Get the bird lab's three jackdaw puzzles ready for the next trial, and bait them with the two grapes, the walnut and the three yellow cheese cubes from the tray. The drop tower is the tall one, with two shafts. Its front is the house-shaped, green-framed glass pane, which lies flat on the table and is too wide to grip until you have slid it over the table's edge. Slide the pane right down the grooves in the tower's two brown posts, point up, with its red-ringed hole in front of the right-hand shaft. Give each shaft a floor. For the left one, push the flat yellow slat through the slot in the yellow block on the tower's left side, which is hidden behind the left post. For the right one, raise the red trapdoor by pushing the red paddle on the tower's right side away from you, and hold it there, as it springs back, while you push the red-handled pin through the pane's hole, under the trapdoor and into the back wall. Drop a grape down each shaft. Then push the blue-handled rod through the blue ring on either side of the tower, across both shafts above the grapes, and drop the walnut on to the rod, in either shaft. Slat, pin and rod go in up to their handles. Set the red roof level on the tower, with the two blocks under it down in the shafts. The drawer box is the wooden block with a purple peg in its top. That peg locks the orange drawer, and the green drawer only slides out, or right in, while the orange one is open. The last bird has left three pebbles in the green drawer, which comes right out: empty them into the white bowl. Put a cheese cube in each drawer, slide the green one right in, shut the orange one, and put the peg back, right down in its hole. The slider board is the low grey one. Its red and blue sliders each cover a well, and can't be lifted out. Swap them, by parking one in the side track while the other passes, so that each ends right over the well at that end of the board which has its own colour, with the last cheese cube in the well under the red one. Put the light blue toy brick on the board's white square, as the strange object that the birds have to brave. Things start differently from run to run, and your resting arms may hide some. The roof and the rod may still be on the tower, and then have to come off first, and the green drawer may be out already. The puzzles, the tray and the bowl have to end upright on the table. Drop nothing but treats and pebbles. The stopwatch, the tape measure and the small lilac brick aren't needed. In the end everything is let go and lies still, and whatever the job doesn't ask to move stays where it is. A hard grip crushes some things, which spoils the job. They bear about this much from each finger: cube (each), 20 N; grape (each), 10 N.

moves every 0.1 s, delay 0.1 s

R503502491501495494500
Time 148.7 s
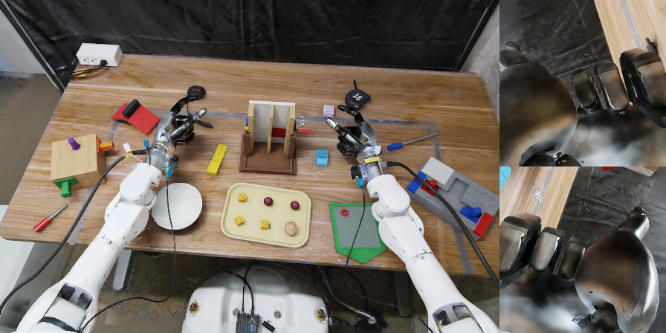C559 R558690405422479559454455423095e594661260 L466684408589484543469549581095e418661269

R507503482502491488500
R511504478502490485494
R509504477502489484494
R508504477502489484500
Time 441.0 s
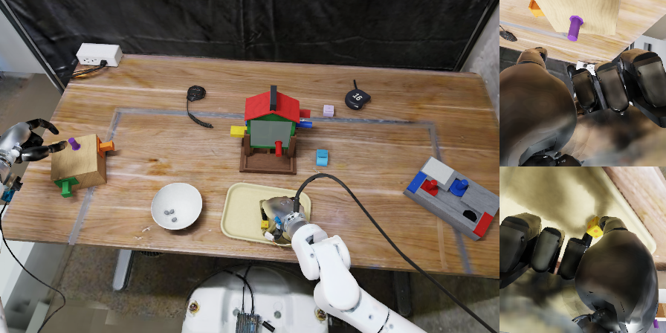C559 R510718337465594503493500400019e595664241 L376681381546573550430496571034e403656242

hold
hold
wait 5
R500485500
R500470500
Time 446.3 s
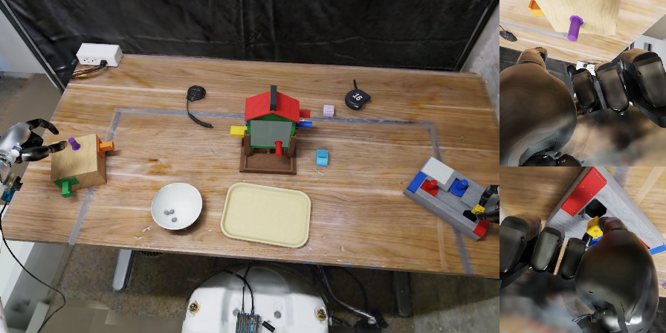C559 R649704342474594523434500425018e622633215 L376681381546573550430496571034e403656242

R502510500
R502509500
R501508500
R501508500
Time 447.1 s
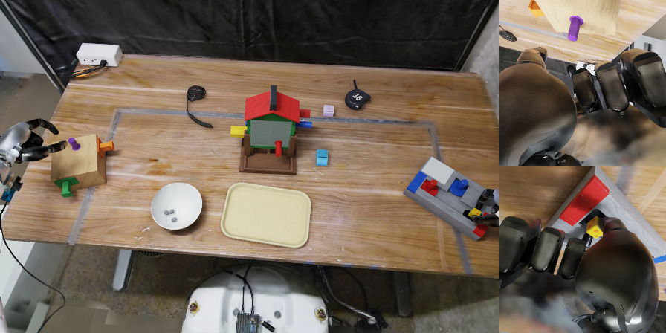C559 R649709341473594522434500424018e622634217 L376681381546573550430496571034e403656242

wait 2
R501502501
R501503501
R500504501
R500504501
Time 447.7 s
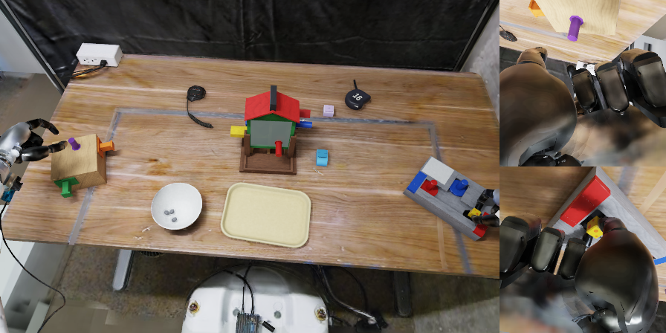C559 R650710342473594523434500425018e622635217 L376681381546573550430496571034e403656242

R500502501
hold
hold
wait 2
R500500500500501499513
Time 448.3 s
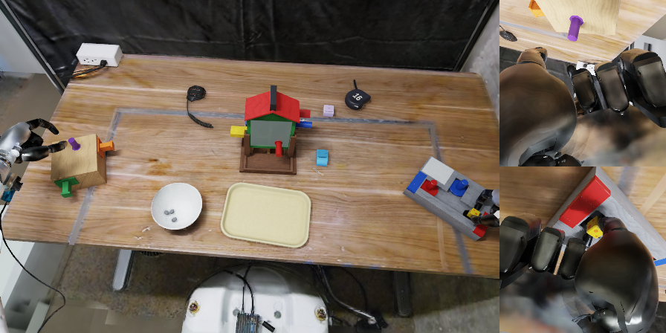C559 R649711342473594523434500425018e622635217 L376681381546573550430496571034e403656242

R500500500500501499513
R498500500501500500506
hold
hold
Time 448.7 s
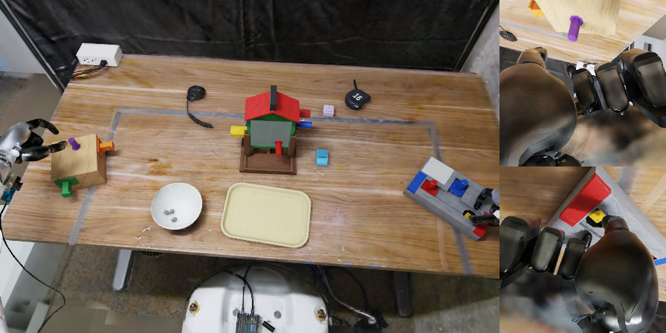C559 R649711342474594523434501425027e622635217 L376681381546573550430496571034e403656242

hold
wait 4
R500486500
R500472500
R491469510500499499500
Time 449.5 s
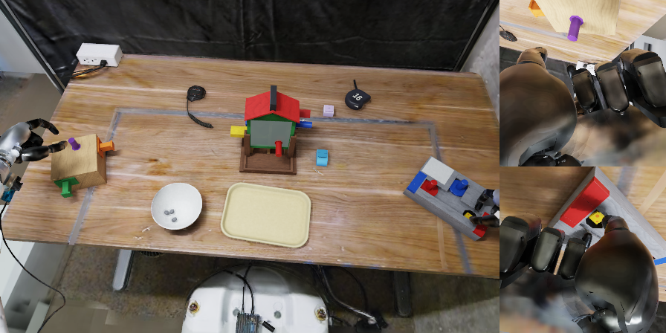C559 R649708341474594523434500425027e622634217 L376681381546573550430496571034e403656242

R482475518
R473484523499499499493
R470491525499499498493
R468494525499499498493
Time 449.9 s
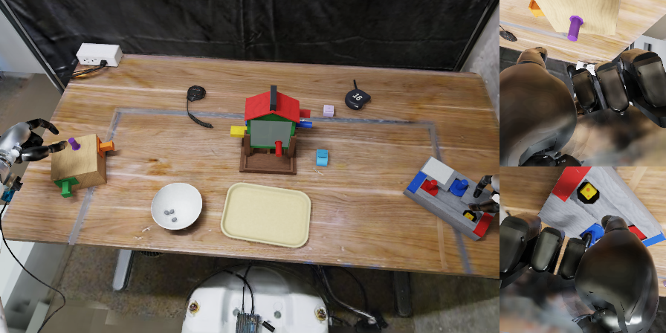C559 R644700348476595521433500426024e624633220 L376681381546573550430496571034e403656242

R467495524499499499495
R468494525499499499494
R470494525500498498500
R480495517
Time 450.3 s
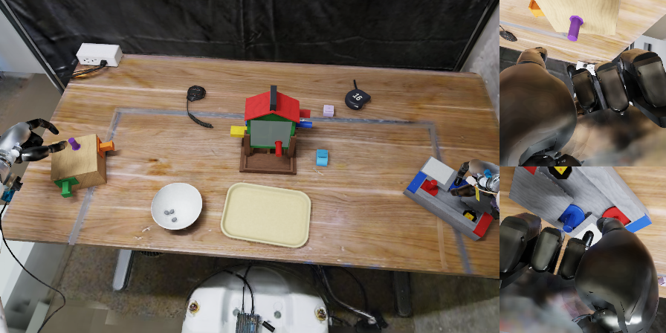C559 R633699357478596519433500426013e625633229 L376681381546573550430496571034e403656242

R482496513500499499500
R484497513
R482496515499499499500
R486496512
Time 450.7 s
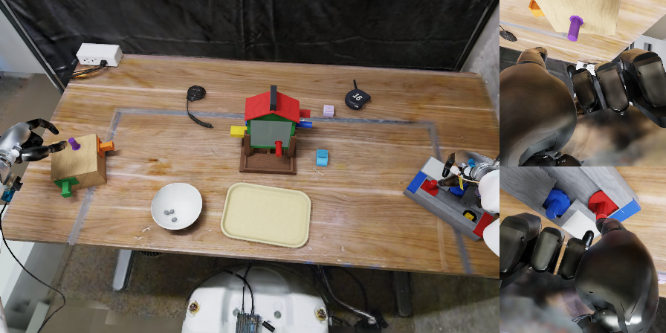C559 R627698362480596519433500426012e626633236 L376681381546573550430496571034e403656242

R489499510
R491503507
R493505505
R495504505
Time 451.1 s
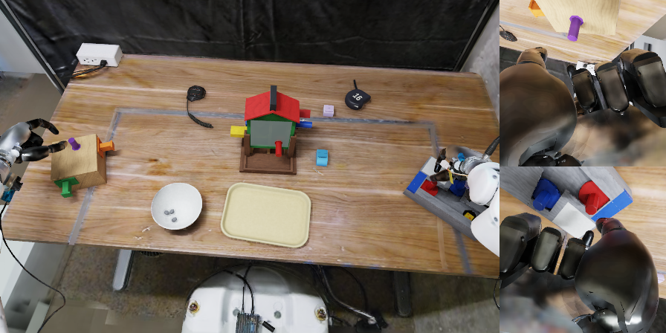C559 R623698365480596518434500425012e625633240 L376681381546573550430496571034e403656242

R496504505
R496504505
R496503504
R498501503
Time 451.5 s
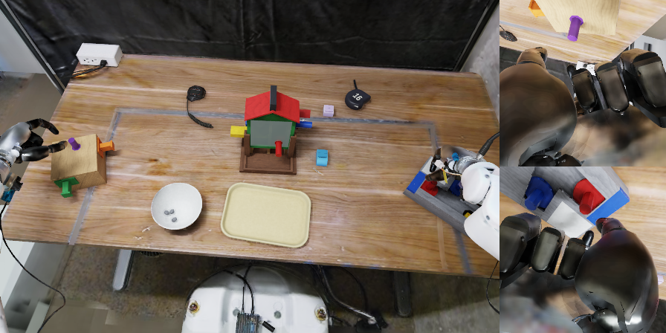C559 R621700367480596518434500425012e625635242 L376681381546573550430496571034e403656242

R500500502
hold
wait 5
R500511500
R501522500
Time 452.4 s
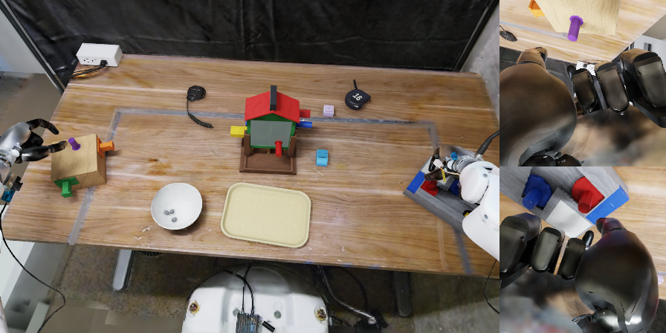C559 R621701367480596518434501425012e624635242 L376681381546573550430496571035e403656242

R503525496
R505521494
R513511488
R519506482
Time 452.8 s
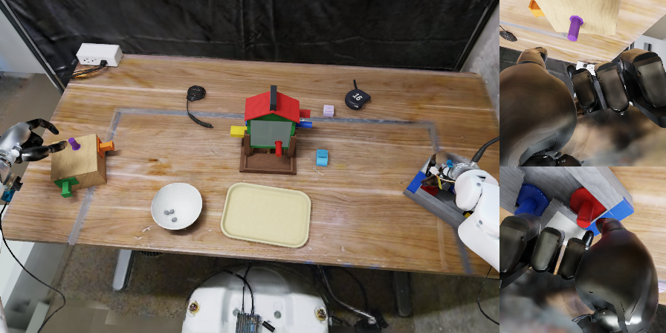C559 R622708366480596518434501425012e623638241 L376681381546573550430496571035e403656242

R527501480
R529500479
R530501477
R529501477
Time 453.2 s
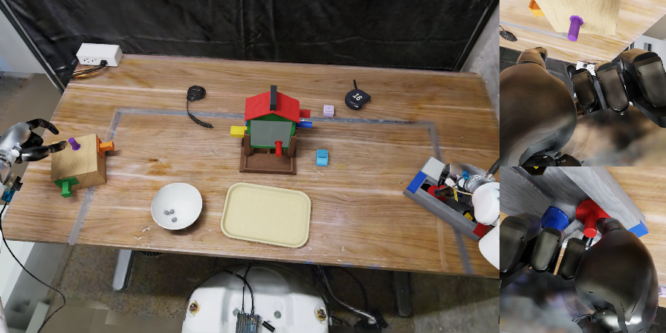C559 R631709359479596518434500425012e624635234 L376681381546573550430496571035e403656242

R528501478
R525501480
R519501484
R515501487
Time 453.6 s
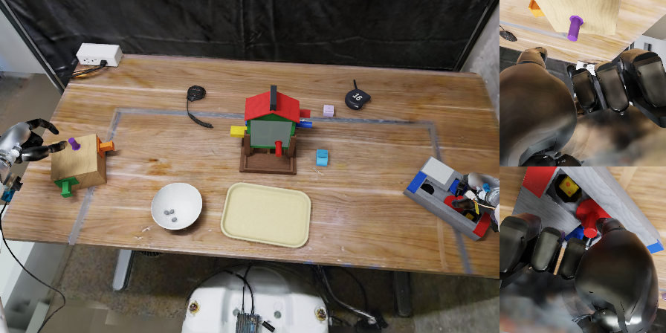C559 R640709351480596518434500425012e625632226 L376681381546573550430496571035e403656242

R513500490
R512500491
R510500493
R508501493
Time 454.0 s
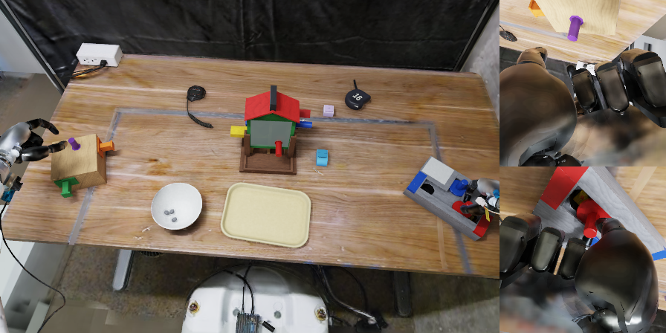C559 R644709348480596518434500425012e625631223 L376681381546573550430496571035e403656242

R506501495
R507501495
R508500494
R508501494
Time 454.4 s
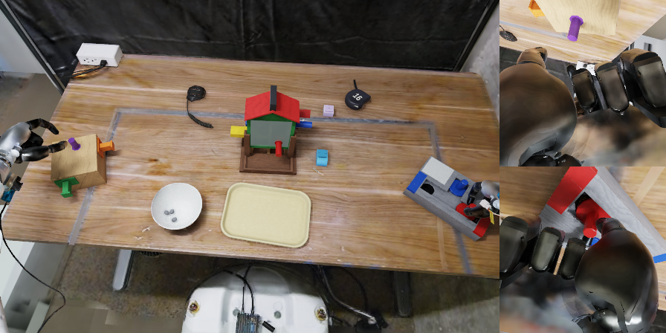C559 R645709346480596518434500425012e625631222 L376681381546573550430496571035e403656242

R505501496
R503500498
R502499499
hold
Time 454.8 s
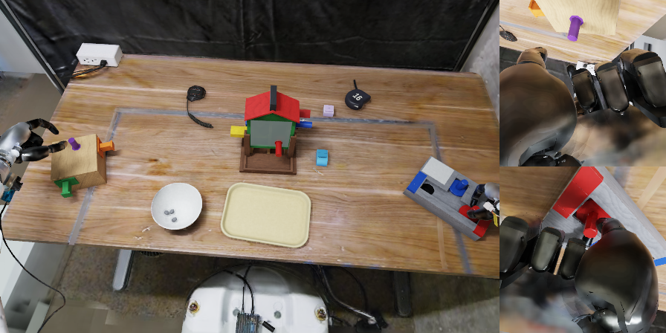C559 R647709345480596518434500425012e625631221 L376681381546573550430496571035e403656242

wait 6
R502500498
R504500496
R503501497
hold
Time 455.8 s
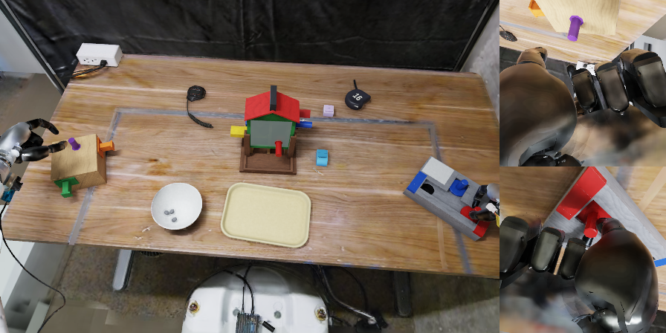C559 R648709344480596518434500425012e625630220 L376681381546573550430496571035e403656242

hold
hold
R498486503
R495472505
R495469519500499499500
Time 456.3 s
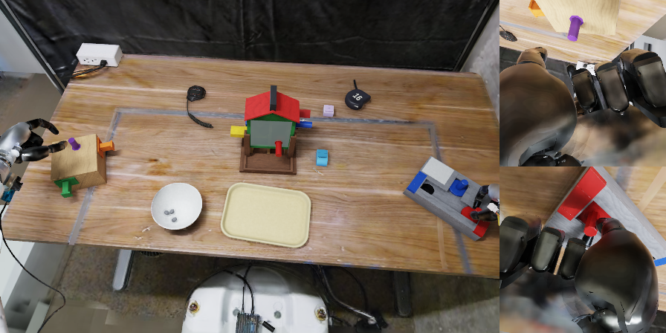C559 R648707344480596517433499425012e625630221 L376681381546573550430496571035e403656242

R497475528
R499485523
R500491519501500499513
R500495518500500500513
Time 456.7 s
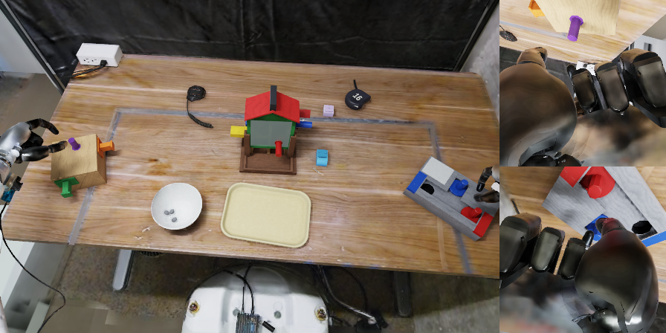C559 R647698352480597517434500425014e628627227 L376681381546573550430496571035e403656242

R499494519500500500506
R500494516
R499497509
R500501507500500500507
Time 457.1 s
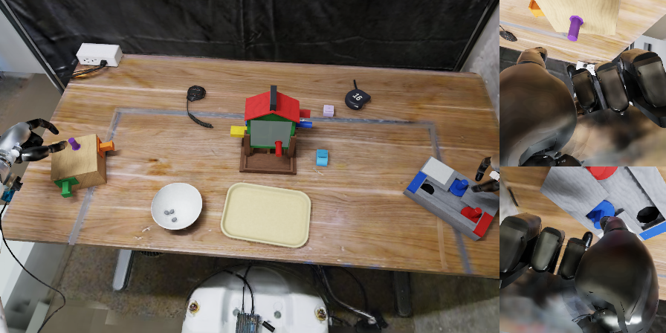C559 R648697358481597518434500425021e628626232 L376681381546573550430496571035e403656242

R500503507500500500507
R499503508
R499503508
R499503508
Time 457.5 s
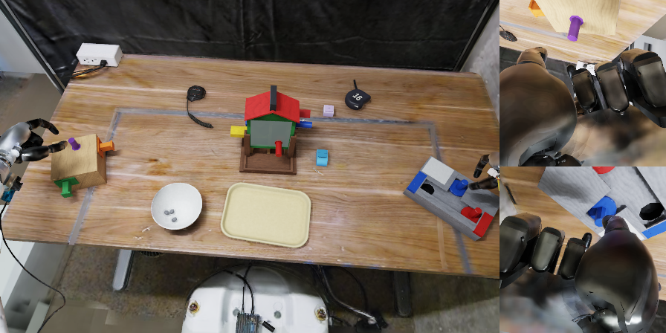C559 R648698360481597517434500425027e628627235 L376681381546573550430496571035e403656242

R500503508e497507507
R499501506e497507504
R498500503
R499499502
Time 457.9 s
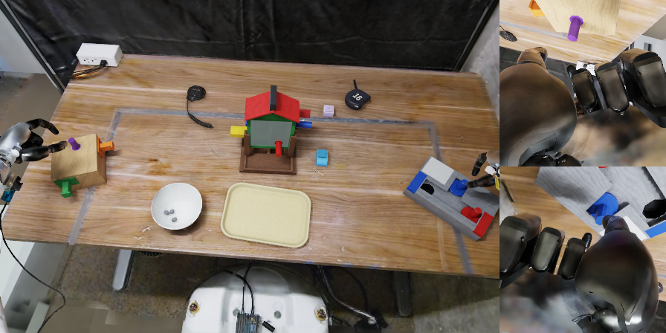C559 R648699362481597517434500425027e628628237 L376681381546573550430496571035e403656242

hold
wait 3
R499510501
R499521501
R496525496
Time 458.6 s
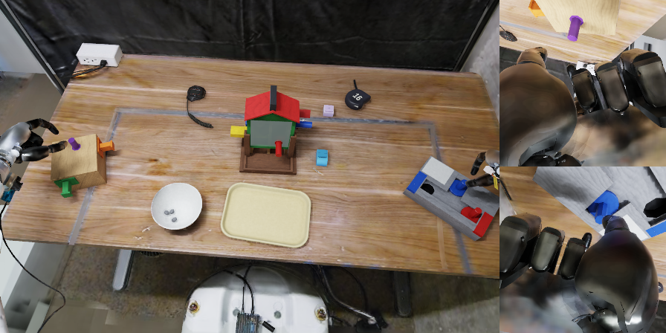C559 R648701363481597518434501425027e627629237 L376681381546573550430496571035e403656242

R493522493
R489512487
R484505480
R482501478
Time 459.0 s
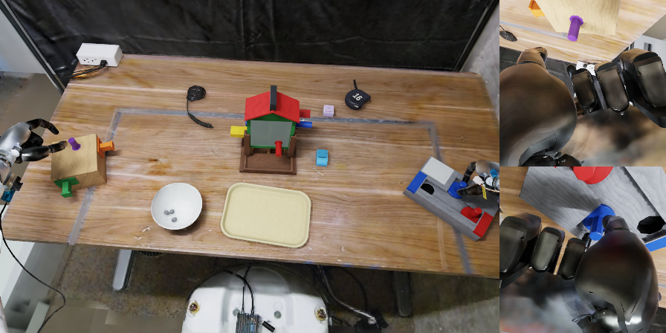C559 R645708359481597518434500425027e626632235 L376681381546573550430496571035e403656242

R482500478
R485501482
R489501486
R501500491
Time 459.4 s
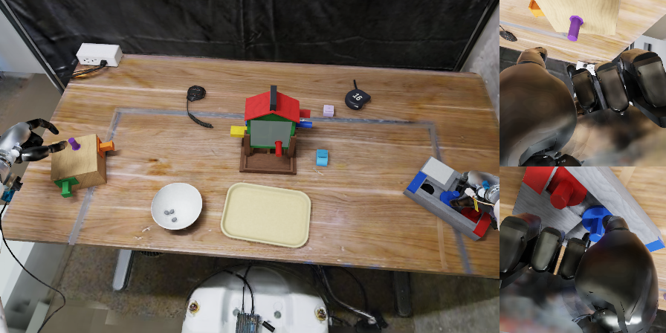C559 R638708352481597517434500425027e626632228 L376681381546573550430496571035e403656242

R511499493
R516499492
R517500489
R511501492500501500493
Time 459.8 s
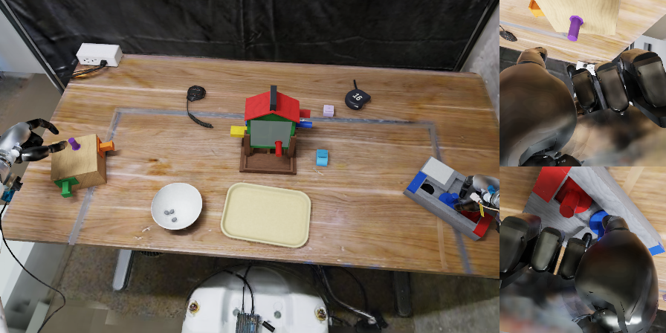C559 R641708349480597517434500425027e626631225 L376681381546573550430496571035e403656242

R505501497500501500493
R498502503500500500487
R494504507500500500488
R489502511500500500494
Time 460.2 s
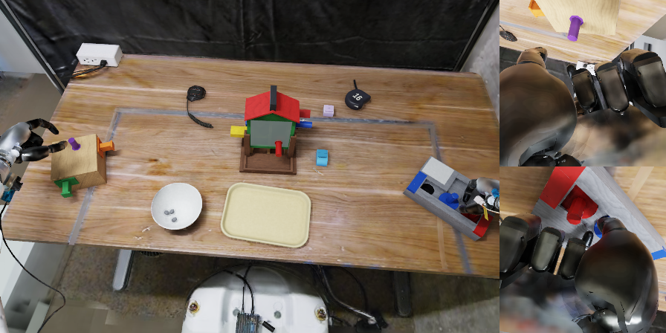C559 R642709348481597517434500425012e625631224 L376681381546573550430496571035e403656242

R485500513
R480499516
R478499517
R481499515
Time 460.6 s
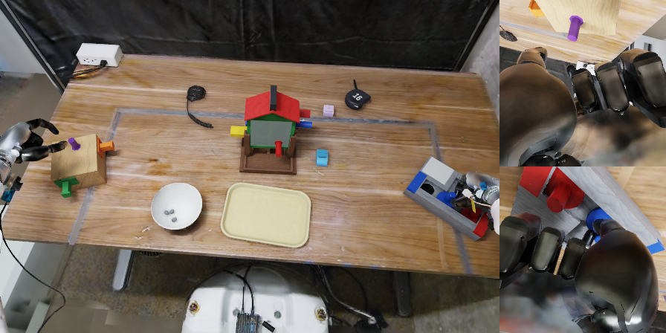C559 R637709353481597517433500426005e625632229 L376681381546573550430496571035e403656242

R484499512
R487499510
R488499509
R490499507
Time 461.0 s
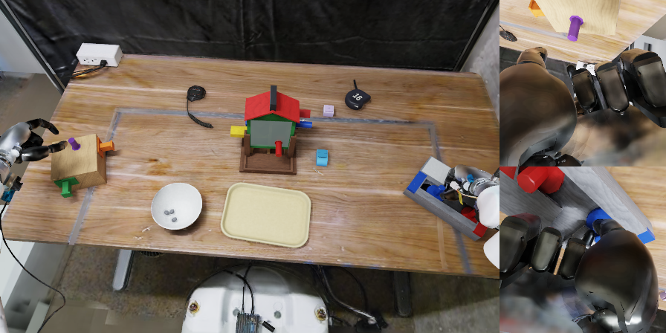C559 R631709358481597517433500425005e625634234 L376681381546573550430496571035e403656242

R492499506
R494499504
R494499504
R494499505
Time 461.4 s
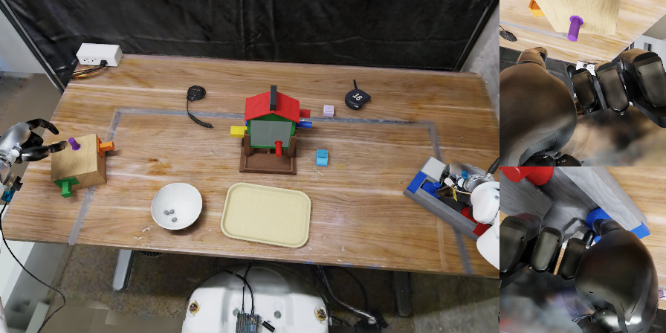C559 R630709360481597517434500425005e625635236 L376681381546573550430496571035e403656242

R493500505
R495500503
R497500501
hold
